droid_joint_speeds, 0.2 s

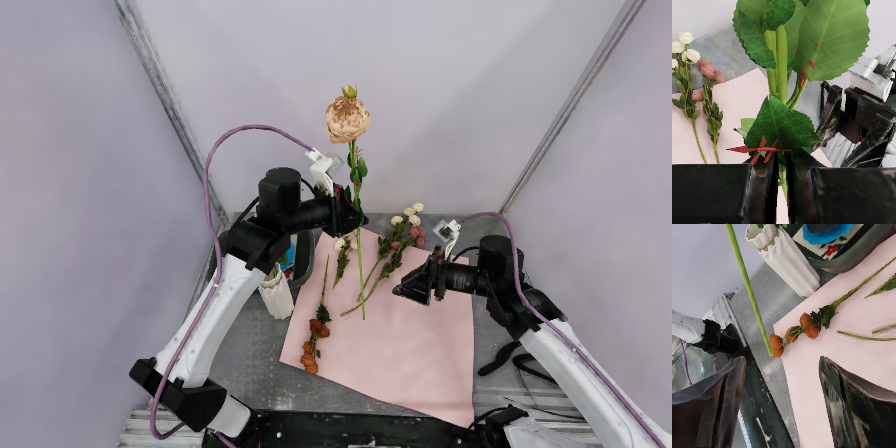R joints 18 68 64 -18 -48 19, 263 -70 308, 35 90 -26, 70 -43 -57, 59. L joints -26 92 108 -31 32 -17, 351 23 425, 50 -84 -21, -73 -54 43, 2. Camera -48 55 884, 64 4 -77, 3 -100 -2

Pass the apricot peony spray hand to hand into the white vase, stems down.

[0.04, -0.24, -0.46, 0.72, 0.20, 0.42, 0.27, 0.18, -0.24, -0.05, 0.01, -0.06, 0.10, 1.00]
